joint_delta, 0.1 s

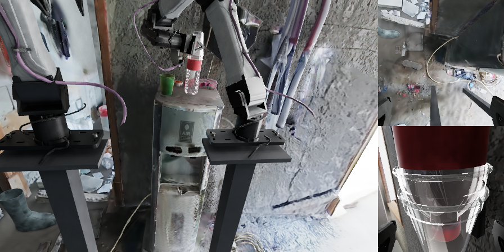R joints 31 124 98 -52 83 -99, 457 -151 218, 53 -84 -12, 85 53 5, 89. L joints 12 76 88 -77 8 4, 285 266 298, 46 -5 -89, 9 -99 10, 90. Camera -415 -1 286, 88 -16 -46, -14 -99 7

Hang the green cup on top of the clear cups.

R552426411554469511501 L484526467547562393500
